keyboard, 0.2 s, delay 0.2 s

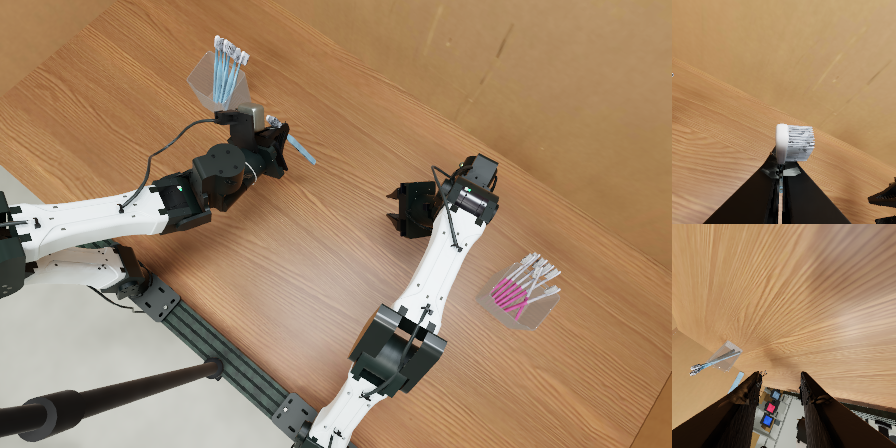R 120 804 251, -50 80 33, 3 40 -91, 30. L -91 708 368, 54 27 80, 81 -41 -41, 4. Camera 946, 1 97 26, 100 -1 0

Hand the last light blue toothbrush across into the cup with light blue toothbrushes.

R> d1 r3 s3 i1 q2 l2 L> a9 r4 w12 e1 j2 x4
